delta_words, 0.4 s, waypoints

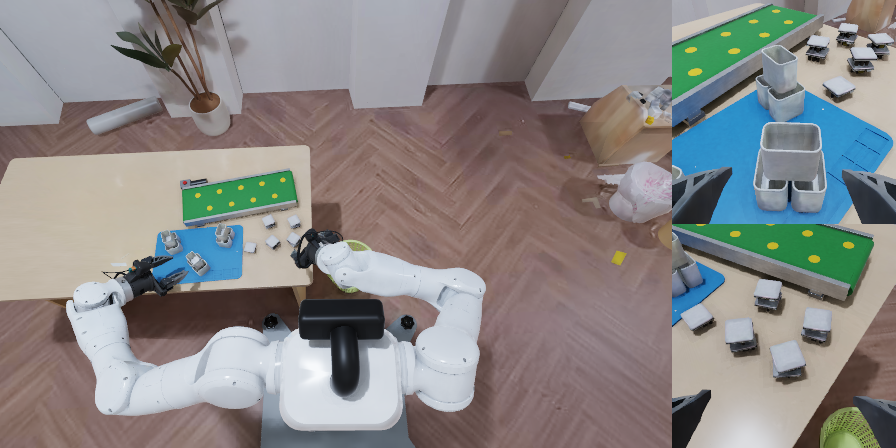R -94 1064 473, -44 71 55, 78 0 62, 85. L -518 1117 421, 57 53 62, 74 0 -68, 67. Camera 1227, -1 89 46, 100 1 0

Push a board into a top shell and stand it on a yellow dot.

R left 16 down 45 away 37 ccw 12 close 18 L right 0 tipaway 0 close 1
